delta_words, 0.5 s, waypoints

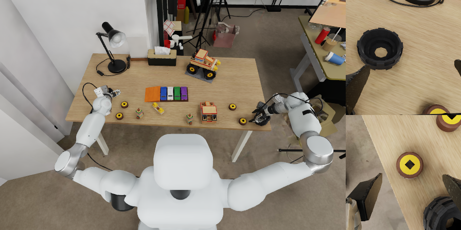R 495 1089 696, -45 86 23, 46 0 89, 76. L -428 1084 893, -10 63 77, 93 -22 30, 97. Camera 1177, 0 84 55, 100 1 0

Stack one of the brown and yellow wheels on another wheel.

R tipaway 0 close 1 L left 50 down 30 away 20 tipnear 2 ccw 3 tipleft 13 open 1
